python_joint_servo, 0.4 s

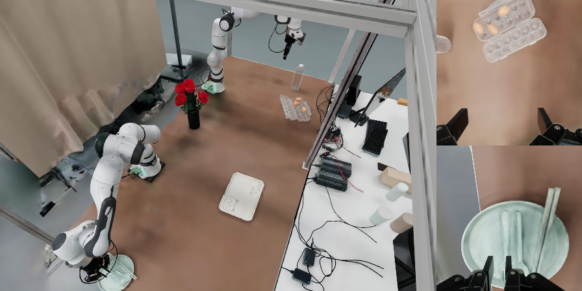R joints -48 40 -31 -100 47 131 76, 218 -1166 77, 26 -1 -97, 3 100 0, 20. L joints 2 5 -3 -83 2 86 -3, 572 537 488, -2 2 -100, 5 -100 -2, 88. Camera 842 -1157 1378, -29 58 -76, 90 44 0
right.servo_j([-0.842, 0.701, -0.540, -1.751, 0.822, 2.293, 1.330])
right.gripper.move(0.020)
left.servo_j([0.032, 0.090, -0.044, -1.445, 0.033, 1.507, -0.044])
left.gripper.move(0.088)

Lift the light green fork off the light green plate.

right.servo_j([-0.841, 0.718, -0.532, -1.753, 0.836, 2.308, 1.323])
